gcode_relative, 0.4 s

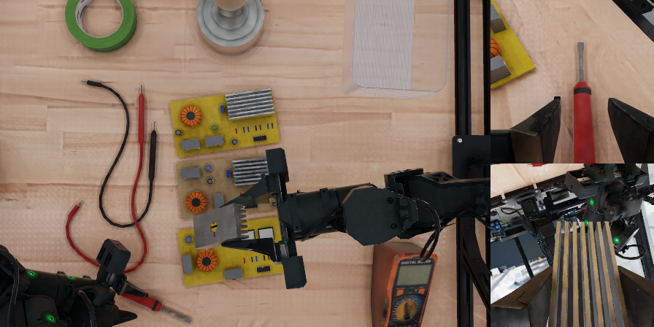R -72 -9 182, -17 98 -13, -94 -12 32, 44. L -221 148 43, -32 -69 -65, -91 42 1, 35. Camera -4 -11 704, 3 -4 -100, 1 -100 4

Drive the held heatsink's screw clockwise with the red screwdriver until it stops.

T1 G91 G1 X0.0 Y0.0 Z0.0 A0.0 B0.0 C0.0 S0.0
T2 G91 G1 X-5.1 Y-8.1 Z-16.6 A0.1 B-0.4 C-0.4 S27.5
